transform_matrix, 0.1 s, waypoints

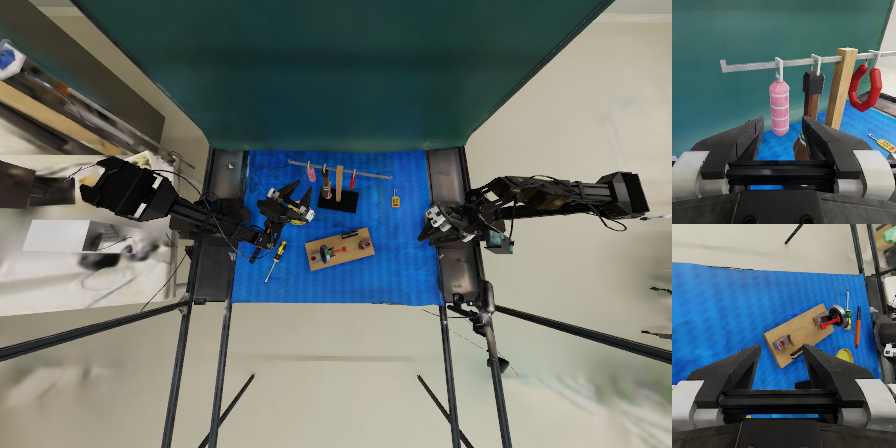R -96 -253 270, -48 54 -69, 19 83 52, 44. L 83 111 231, 87 -49 0, -49 -87 0, 36. Camera -158 7 802, 20 0 -98, 1 -100 0
right matrix: -0.854 0.191 -0.484 -0.096 -0.118 0.834 0.539 -0.253 0.507 0.517 -0.690 0.270; gripper: 0.044
left matrix: 0.001 -0.491 0.871 0.083 0.001 -0.871 -0.491 0.111 1.000 0.001 -0.001 0.231; gripper: 0.036

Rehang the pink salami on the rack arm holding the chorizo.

right matrix: -0.854 0.196 -0.482 -0.096 -0.114 0.834 0.539 -0.253 0.508 0.515 -0.690 0.270; gripper: 0.045
left matrix: 0.000 -0.460 0.888 0.086 -0.009 -0.888 -0.460 0.118 1.000 -0.008 -0.004 0.229; gripper: 0.037
